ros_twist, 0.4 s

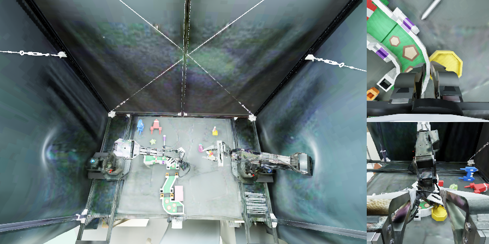R 34 -135 258, 1 99 -16, 100 -1 2, 31. L 65 59 41, 15 15 -98, 72 -69 1, 5. Camera -234 9 1226, 45 -1 -90, 2 -100 2

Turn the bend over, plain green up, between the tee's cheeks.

right_twist: {linear: {x: -0.001, y: 0.002, z: 0.001}, angular: {x: 0.01, y: 0.00, z: 0.00}}
right_gripper: {position: 0.032}
left_twist: {linear: {x: -0.003, y: -0.001, z: 0.042}, angular: {x: -0.02, y: 0.00, z: 0.00}}
left_gripper: {position: 0.000}
